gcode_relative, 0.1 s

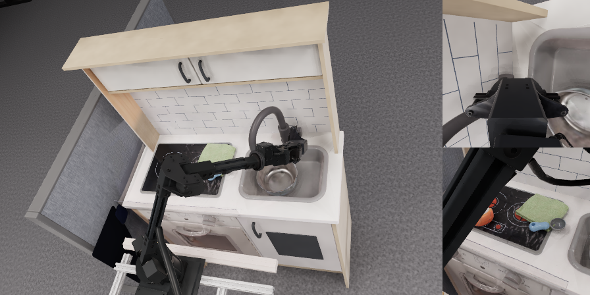R 411 -283 49, 74 1 -68, -68 -3 -74, 27. Camera -183 -507 896, 51 41 -76, 25 -91 -32

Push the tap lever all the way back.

G91 G1 X1.6 Y1.0 Z6.7 A-0.1 B0.0 C0.3 S26.1
